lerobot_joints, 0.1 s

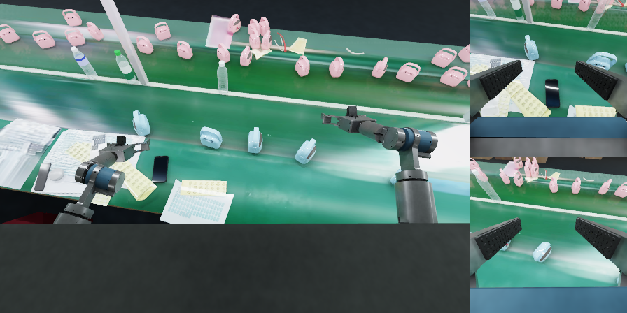R joints 112 -75 -87 -79 19 54 -9, 637 -400 342, 75 1 -66, 2 -100 1, 92. L joints -80 -90 103 -100 16 45 -19, 565 409 265, 73 2 -69, 2 -100 -1, 93. Torso joints 276. Base. Camera 55 0 1054, 48 0 -88, 0 -100 0
{"right_j1.pos": 112.3, "right_j2.pos": -75.1, "right_j3.pos": -86.9, "right_j4.pos": -78.6, "right_j5.pos": 18.8, "right_j6.pos": 53.5, "right_j7.pos": -8.7, "right_grip.pos": 99, "left_j1.pos": -79.7, "left_j2.pos": -89.6, "left_j3.pos": 102.5, "left_j4.pos": -99.8, "left_j5.pos": 16.4, "left_j6.pos": 44.9, "left_j7.pos": -19.5, "left_grip.pos": 100, "t1.pos": 276.0, "forward.pos": 0.0, "left.pos": 0.0, "turn_left.pos": 0.0}

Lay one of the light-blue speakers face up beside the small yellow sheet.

{"right_j1.pos": 112.3, "right_j2.pos": -75.1, "right_j3.pos": -86.9, "right_j4.pos": -78.6, "right_j5.pos": 18.8, "right_j6.pos": 53.5, "right_j7.pos": -8.7, "right_grip.pos": 99, "left_j1.pos": -79.7, "left_j2.pos": -89.6, "left_j3.pos": 102.5, "left_j4.pos": -99.9, "left_j5.pos": 16.4, "left_j6.pos": 44.9, "left_j7.pos": -19.5, "left_grip.pos": 100, "t1.pos": 276.0, "forward.pos": 6.8, "left.pos": 6.1, "turn_left.pos": 1.2}
